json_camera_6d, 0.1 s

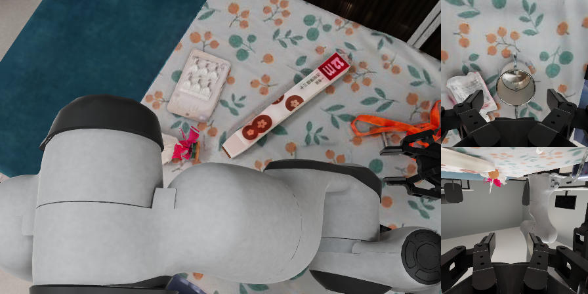R 327 36 948, -100 3 -1, 3 96 -27, 45. L 264 224 944, 1 26 97, -37 90 -24, 85. Camera 1091, 0 -27 -96
{"right": {"position": [0.327, 0.036, 0.948], "rotation": [-0.002, 0.271, 0.963, 0.030, 0.962, -0.270], "gripper": 0.045}, "left": {"position": [0.264, 0.224, 0.944], "rotation": [0.928, 0.357, -0.104, -0.371, 0.897, -0.239], "gripper": 0.085}}

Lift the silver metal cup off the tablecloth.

{"right": {"position": [0.327, 0.036, 0.948], "rotation": [0.000, 0.271, 0.962, 0.029, 0.962, -0.271], "gripper": 0.045}, "left": {"position": [0.261, 0.231, 0.970], "rotation": [0.939, 0.332, -0.095, -0.345, 0.903, -0.257], "gripper": 0.085}}
